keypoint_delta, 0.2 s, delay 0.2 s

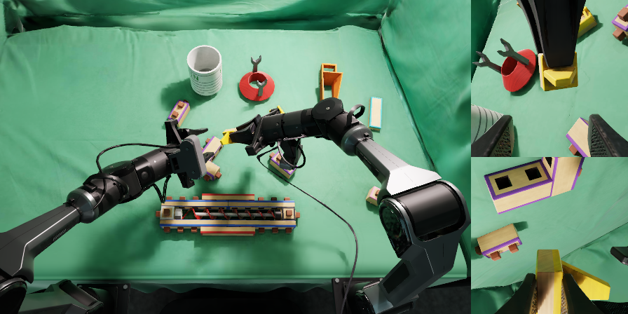R 15 716 352, -82 56 13, -42 -42 -81, 15. L -59 700 324, 66 48 58, 22 62 -75, 48. Camera 851, 1 92 38, 100 -1 0

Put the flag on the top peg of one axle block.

R490509500487484488497489519 L501501501503496502505502496
